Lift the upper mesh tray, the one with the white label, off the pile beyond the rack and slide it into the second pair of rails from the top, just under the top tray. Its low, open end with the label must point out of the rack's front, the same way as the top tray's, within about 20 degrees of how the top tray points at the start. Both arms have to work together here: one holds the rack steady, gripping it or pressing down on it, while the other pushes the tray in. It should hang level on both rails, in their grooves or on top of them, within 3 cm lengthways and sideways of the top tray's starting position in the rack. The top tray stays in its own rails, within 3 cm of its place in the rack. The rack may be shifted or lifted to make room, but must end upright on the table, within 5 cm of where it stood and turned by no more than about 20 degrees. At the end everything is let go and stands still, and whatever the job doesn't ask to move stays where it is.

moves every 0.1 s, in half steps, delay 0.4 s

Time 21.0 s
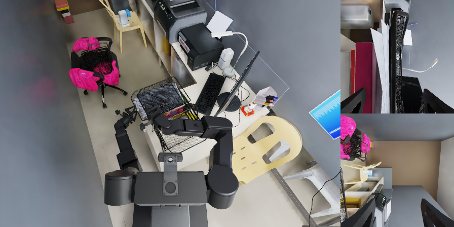C560 R467706388434500576500400500056e575719364 L440778426556500583502400499070e437777311

L504496507
hold
hold
hold
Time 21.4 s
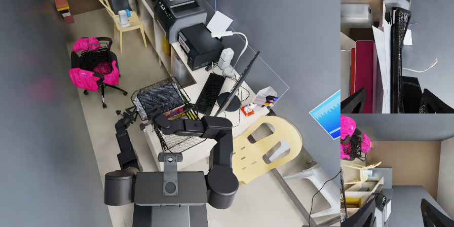C560 R467706388434500576500400500056e575719364 L442778426556500583500400499070e438777312

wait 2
L507502500500500500460
L513502502500500500460
L517504502500500500460
L520504502498502501466
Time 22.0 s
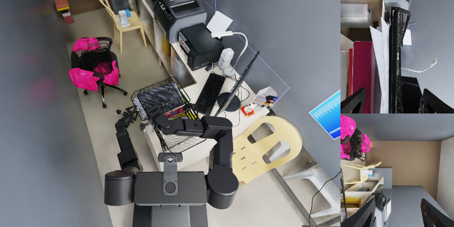C560 R467706388434500576500400500056e575719364 L442777427556499583500400499070e438777312

L514504501498502501482
L509502499
L507502500
L507502500
